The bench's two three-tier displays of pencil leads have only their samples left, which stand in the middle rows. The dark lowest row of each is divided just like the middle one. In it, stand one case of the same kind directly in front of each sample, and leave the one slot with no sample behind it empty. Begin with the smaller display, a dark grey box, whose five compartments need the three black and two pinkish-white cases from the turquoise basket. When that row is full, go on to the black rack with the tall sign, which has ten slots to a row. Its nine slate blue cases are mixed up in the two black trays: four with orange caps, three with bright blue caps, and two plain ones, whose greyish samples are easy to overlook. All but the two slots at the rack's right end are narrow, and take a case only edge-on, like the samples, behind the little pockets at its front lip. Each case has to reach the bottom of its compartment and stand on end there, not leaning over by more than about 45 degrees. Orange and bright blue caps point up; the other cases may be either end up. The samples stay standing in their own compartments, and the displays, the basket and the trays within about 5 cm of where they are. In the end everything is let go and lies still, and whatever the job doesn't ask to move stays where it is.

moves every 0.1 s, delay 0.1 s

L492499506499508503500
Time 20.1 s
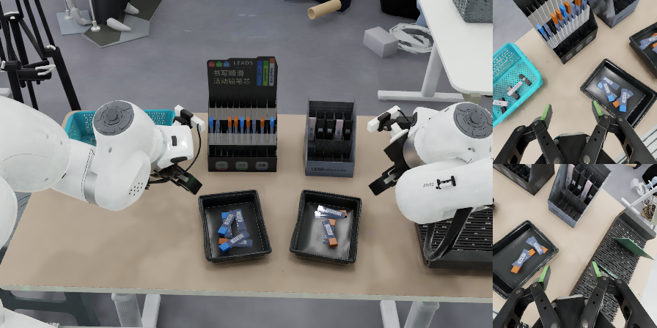C542 R579711478483585549580483557081e622602351 L465714479521586546580512441082e415602359

L485499512498516505500
L476497520498517505500
L475497522498515504500
L477498520498512504500
L477497520498512504500
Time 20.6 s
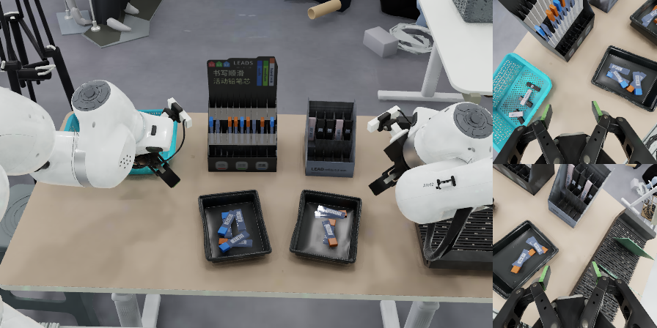C542 R579711478483585549580483557081e622602351 L455713486524589538562516423082e411602364

L476497521499513504500
L475498521499512503500
L475497521498512504500
L476497522498513504500
L476497521498512504500
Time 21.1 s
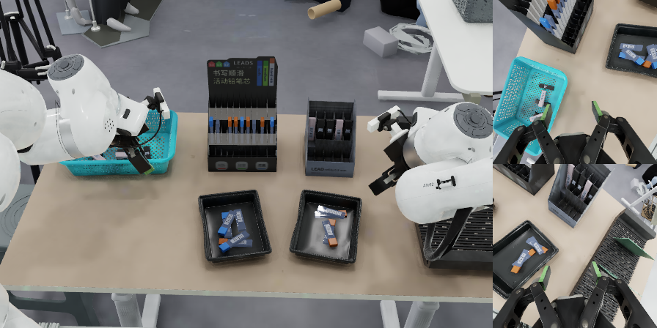C542 R579711478483585549580483557081e622602351 L442712496524592531542519411082e412603371

L476497521498513504500
L476497521498514504500
L476497521499512503500
L475497521499513504500
L476498521498515505500
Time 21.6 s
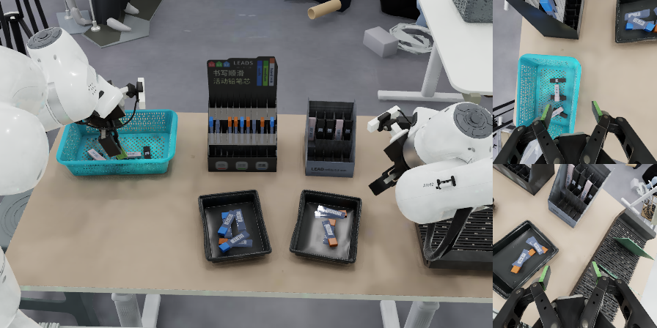C542 R579711478483585549580483557081e622602351 L429711507523595523519519404082e416605381

L480497517498511504500
L481497517498512504500
L480498517499517505500
L473499521497519506500
L476501521497518506500
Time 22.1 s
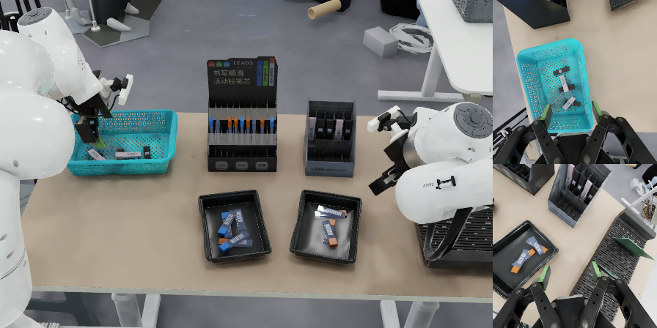C542 R579711478483585549580483557081e622602351 L417710515519597514490516402082e420609392

L483507516498518506460
L484512514498519506460
L488516510498519506460
L492515508498517506461
L496509504499510504471
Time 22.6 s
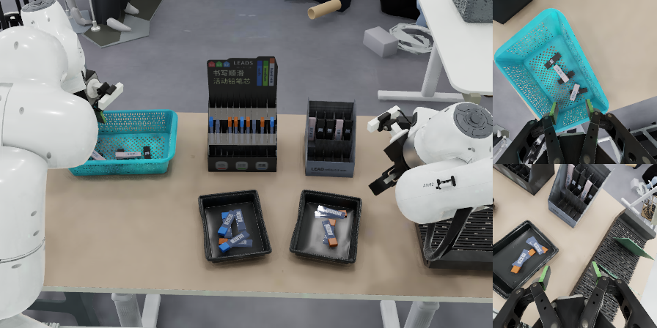C542 R579711478483585549580483557081e622602351 L408716522511599505456509411055e423616405

L497507502499509503480
L496507502499511504490
L496509503499510504500
L498506504499507503500
L497504503499508502500
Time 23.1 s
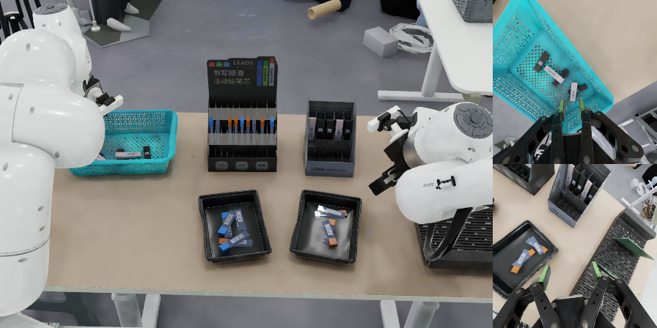C542 R579711478483585549580483557081e622602351 L407720523505600502440504420030e424618409

L497505502499509503500
L497506503499510503500
L498506503499509503500
L498502502500504502500
hold
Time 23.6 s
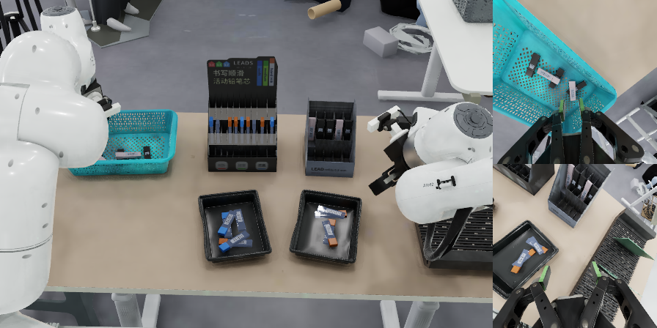C542 R579711478483585549580483557081e622602351 L406723524500600499429500430030e425620411

hold
hold
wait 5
L499510500
L498519500
L498525501
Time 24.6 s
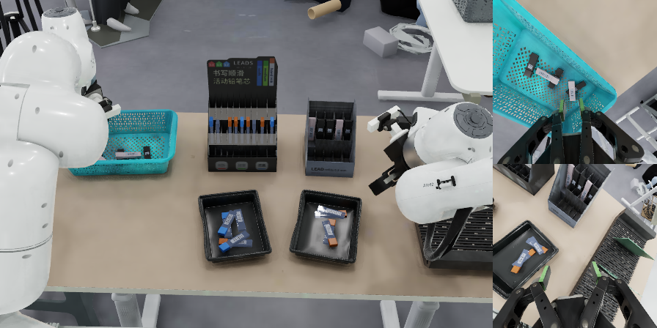C542 R579711478483585549580483557081e622602351 L405725524500600500429499430030e425621411

L499523502
L500517502
L499514502
L500509502
L500505501e493501502
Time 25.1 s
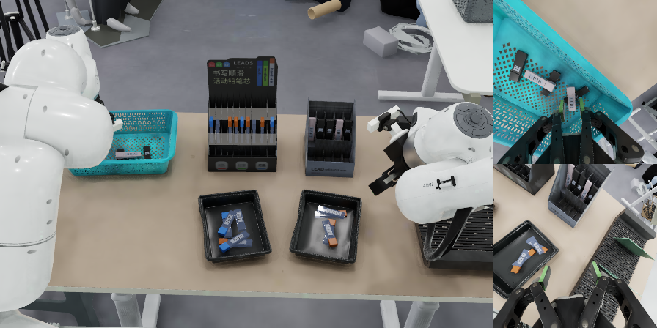C542 R579711478483585549580483557081e622602351 L405734524499600500429499430030e425623414

L500502501e492500501
L498501500
L499501500500500500470
L502502500500500500470
L500501500500500500474
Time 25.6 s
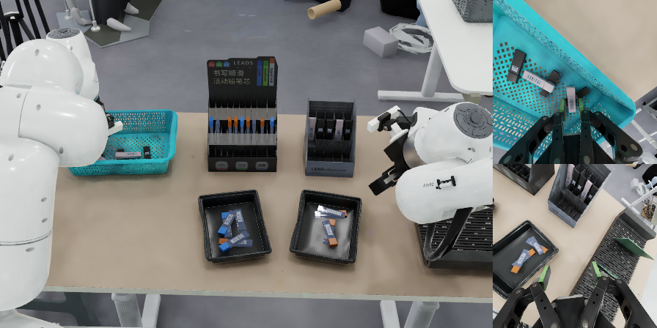C542 R579711478483585549580483557081e622602351 L405736524500600500429500430021e423623415

L499500500500500500484
L499500500500500500485
L499500500500500500485
R492499502496506503460 L500490500500499499485
R485497505491512505460 L501480500e491493493
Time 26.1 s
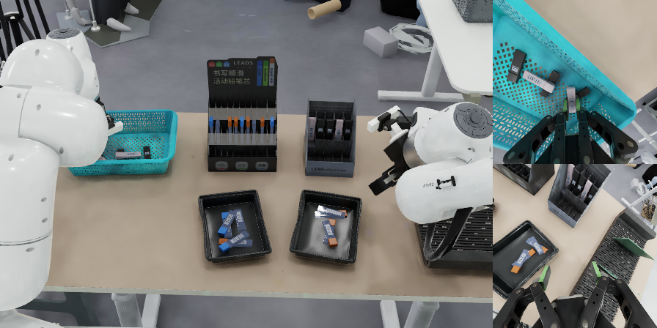C542 R579711478483586549581484556080e621602352 L405735524500600500429500430015e423623414

R475494509490512505460 L506468498500495497490e490488488
R473493511492511504463 L509465496500492495490
R474496509493509504472 L511469496500492495490
R475496509493509504481 L518474495500493495490
R475494511493510504489 L524476494500492495490
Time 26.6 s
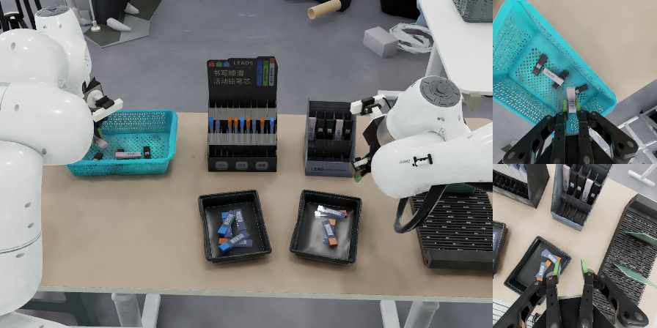C542 R567709481484591539592499540039e617602358 L408720523506600501437505422015e420618408

R473494510493509504500 L528476492501492495490
R473495509493509504500 L529484490501492495490
R474494510493509504500 L533492489501492495490
R473494510493509504500 L536498490501492495490
R483496506496506502500 L522498494501496497490
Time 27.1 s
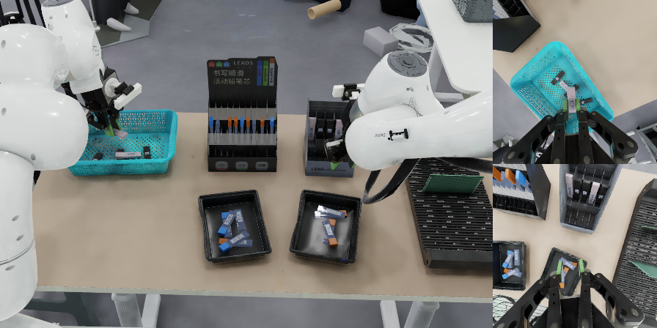C542 R554706486483594530597510523032e614604367 L424712519514599504450511414015e421613400

R484497506496506502500 L520497493500496497490
R480496506494508503500 L525497492500493496490
R471494509492509504500 L538496489501492495490
R482496507495505503500 L523497493501495497490
R483496507496506503500 L519498493501495496490
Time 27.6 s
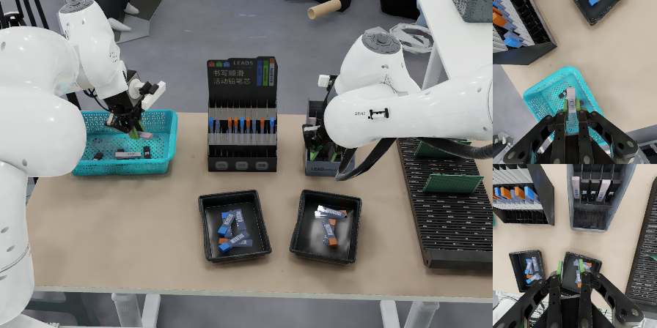C542 R543704489481595523598517509032e611606376 L438710515520598507460514410015e422610395

R477495507494509504500 L526497493501492495490
R471494509493509504500 L534496490501492495490
R470494511492510504500 L533496489501491495490
R470493510491511505500 L530497491501490494490
R475493507493508504500 L525498492501493495490
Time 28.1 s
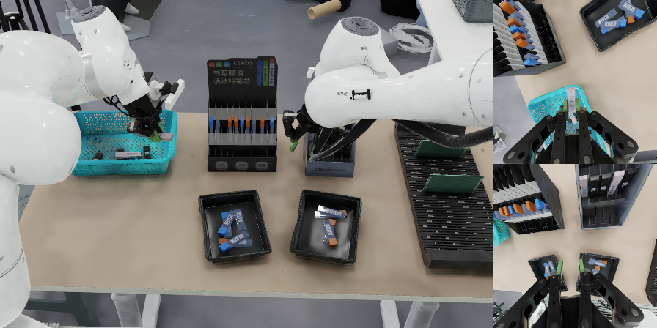C542 R533702493478596517597523492032e608609383 L450709511526596510472518405015e422608390

R475495509493509504500 L526498492501492495490
R473494509491513505500 L527496493501489493490
R467493510489514506500 L534495490502488492490
R471493512489514506500 L531497490502488493490
R476494510490514506500 L525498492501488493490
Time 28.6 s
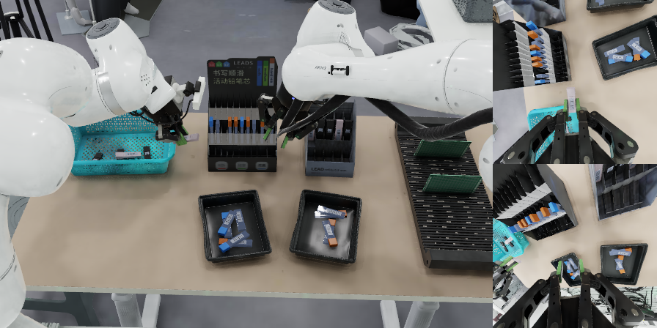C542 R517699498471596506589529465032e602616395 L466707507534592519494522403015e423606384

R475493507490513507500 L525497493501488492490
R477495507489514507500 L523497493501488492490
R479495507489514506500 L521497494502488493490
R482495507490513506500 L519498494502488493490
R483495505491512506500 L516498495501489493490
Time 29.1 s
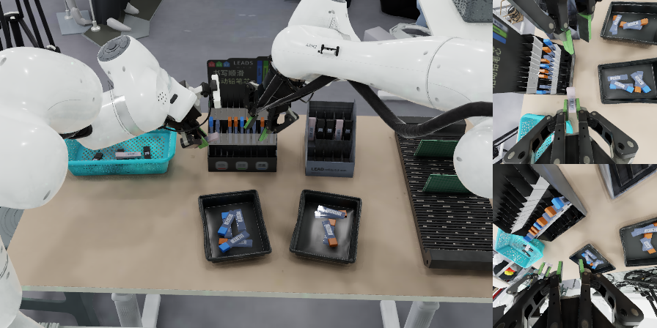C542 R506697502460592497573529438032e598623404 L478706503540587529519523405015e423605380

R490497503494508504500 L510499496501493495490
R492498503494507503500 L509498498501494496490
R491497502494508503500 L508499498501493496490
R491497502494508503500 L509499497500494496490
R493498502496506503500 L507499498500495497490
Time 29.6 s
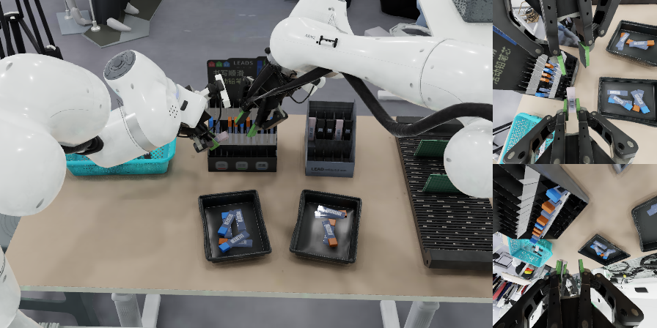C542 R501696503453588493559526424032e597626407 L483705502543583536534523409015e423604378

R493498502495507503500 L506498499501494496490
R493498503494509504500 L508498499501492495490
R493498503493509505500 L508500497501492495490
R496499501496505503500 L504499499500496497490
hold
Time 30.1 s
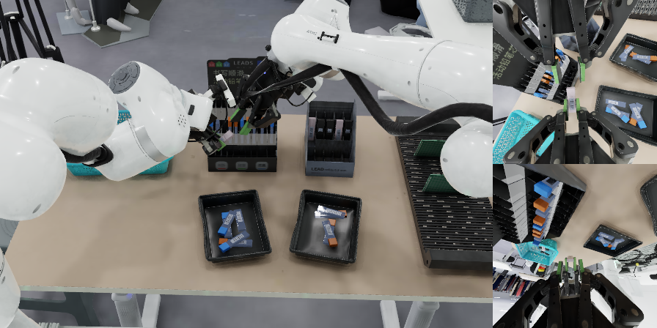C542 R498695504447584491547521414032e597628408 L486705501544579542545521413015e424604377

hold
hold
hold
hold
hold
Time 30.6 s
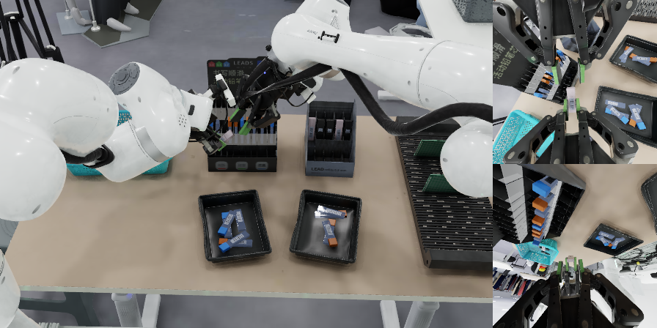C542 R497695504446584491546521414032e596628409 L487705501544579542546520414015e424604377

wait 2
R495505499
R490511497
R488515497
R490515499
R496507500500500500467
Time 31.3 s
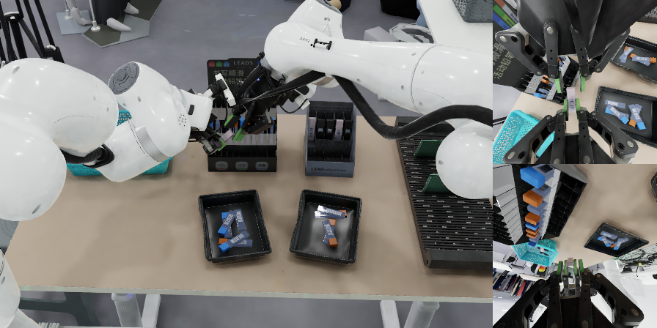C542 R494699503446584491546521414032e595629409 L487705501544579542546520414015e424604377

R499503501500500500467
R500500501501500500471
R500500500500500500480
R500501499500500500484
R500501499500500500484
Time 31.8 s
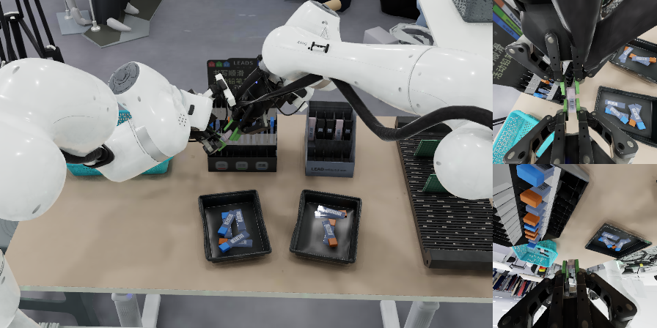C542 R493700503446584492546521414015e595630409 L487705501544579542546520413015e424604377

R500501499500500500484 L500500500501499500515
L499499500501499500515
L499498499500500500515
R500499500 L499498497499501500507
R508499505506496495490 L493489493497496501500
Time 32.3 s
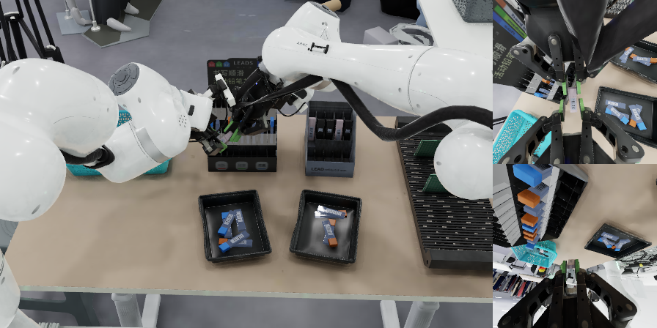C542 R493700503447584491546521414015e595629409 L486704501544579542546521414030e423604376

R516501509511492491490 L487482489495492503500
R519501508512492489490 L475486492494492504500
R517502504510493491490 L465497501494493503500
R515503502509494492490 L469505506495495502500
R513502502508494493490 L473505507496495502500
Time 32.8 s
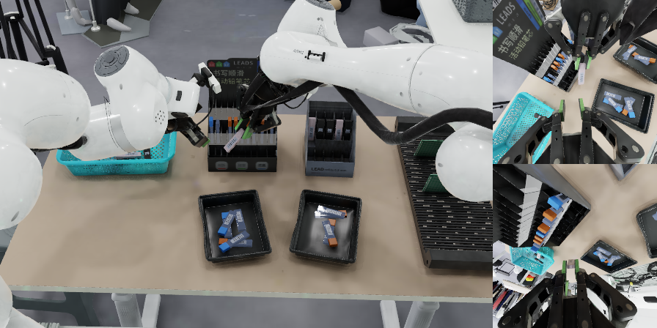C542 R501701506460591501560527424015e594627406 L475700500537584540556515418030e418602371

R514502503508494493490 L471504508496495502500
R515502504509494493490 L464507509495494502500
R510502502506497495490 L479504506497497501500
R509502501506497495490 L481503506497497501500
R512501503507495493490 L474506507496495502500
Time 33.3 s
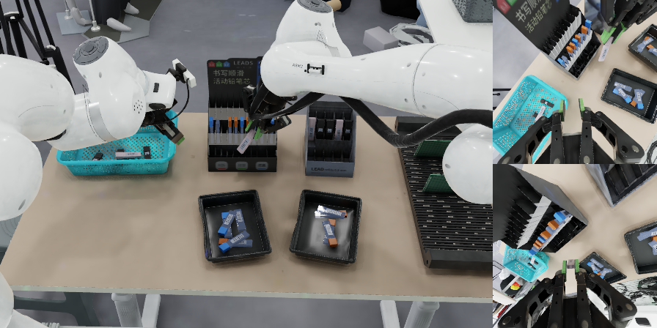C542 R507702507469595509569529434015e595623403 L461702503532587538562511422030e417603373

R515501503509494492490 L462508510495494503500
R509501501505496495490 L478504507497497502500
R509502502506496496490 L482504505497497501500
R513502504508495494490 L475505507497495501500
R516502503510494492490 L463507510496494502500
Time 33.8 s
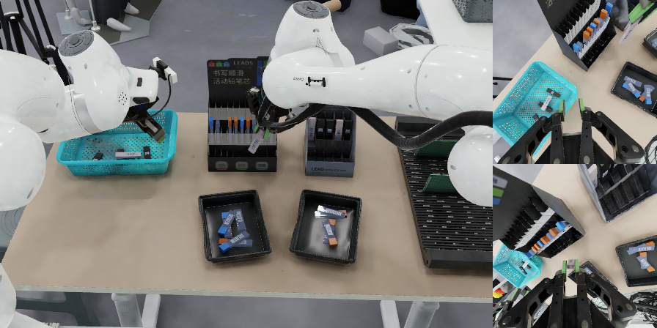C542 R512702508478596519578529444015e595621399 L448704507527590534568508427030e417603376

R516502501510493491490 L465506510495494502500
R517502504510493491490 L468507510494493502500
R514502504509495493490 L473505508495494502500
R515501503510494492490 L473505508495494503500
R519501504511492490490 L471505508494493503500
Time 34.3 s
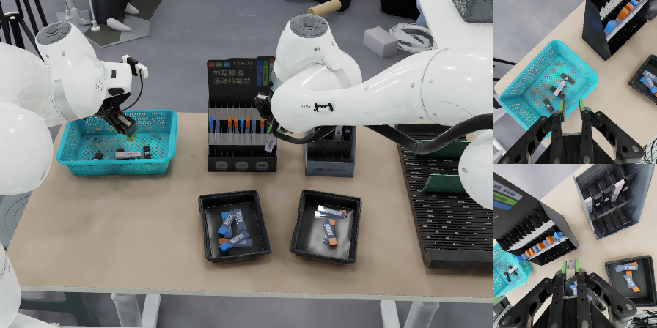C542 R520703510489594533588525459015e597617394 L430707512520593529576504435030e417605381

R514501502508495493490 L476505507495495502500
R514501503509495494490 L479504507495495502500
R518501504512492491490 L478505506495493502500
R523503504514490488490 L470508508493491503500
R523502503514491488490 L473510508493491503500
